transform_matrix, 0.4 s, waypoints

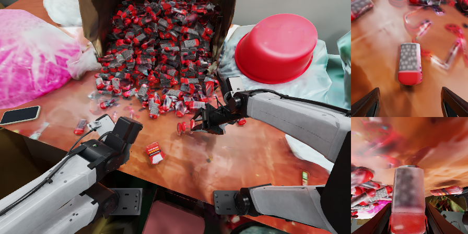R 264 -71 75, 2 70 -72, -100 4 0, 38. L 223 234 60, 54 42 -73, 64 -77 3, 70. Camera 54 1 555, 45 1 -89, 0 -100 0
right matrix: -0.026 -0.999 0.025 0.264 -0.717 0.036 0.696 -0.071 -0.696 0.001 -0.718 0.075; gripper: 0.038
left matrix: 0.548 0.641 0.538 0.223 0.483 -0.767 0.422 0.234 0.683 0.028 -0.730 0.060; gripper: 0.070

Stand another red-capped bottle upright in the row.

right matrix: -0.029 -0.999 0.015 0.262 -0.706 0.030 0.708 -0.068 -0.708 0.010 -0.706 0.074; gripper: 0.027
left matrix: 0.563 0.627 0.539 0.223 0.454 -0.779 0.432 0.235 0.691 0.001 -0.723 0.060; gripper: 0.069
